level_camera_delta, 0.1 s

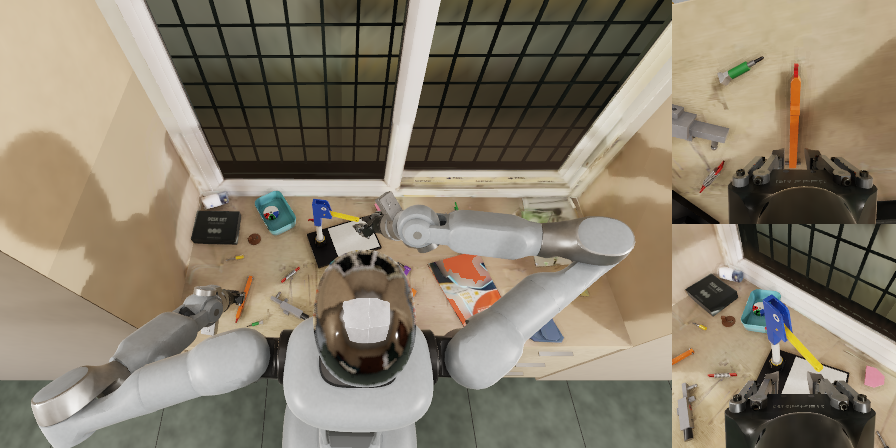R 50 971 571, -41 77 49, 77 0 64, 33. L -354 1250 456, 9 88 46, -98 0 18, 25. Camera 1309, -2 86 50, 100 2 0

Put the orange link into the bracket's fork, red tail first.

R500500500500500500501 L499507500500500500501
